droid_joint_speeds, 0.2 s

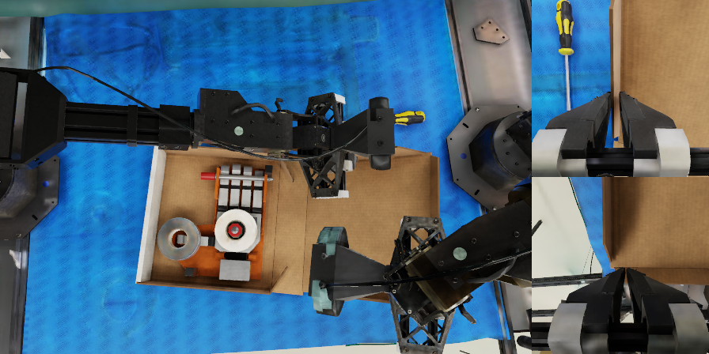R joints 32 2 4 12 93 40, -212 -200 210, -10 -23 -97, 98 -17 -6, 0. L joints -2 31 -16 7 38 -2, -2 -155 120, 6 -60 -80, -99 4 -10, 2. Camera -170 -7 771, 20 -1 -98, -6 -100 0

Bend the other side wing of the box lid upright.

[0.27, -0.34, 0.34, -0.11, 0.01, 0.20, 1.00, 0.00, 0.00, 0.00, 0.00, 0.00, 0.00, 1.00]
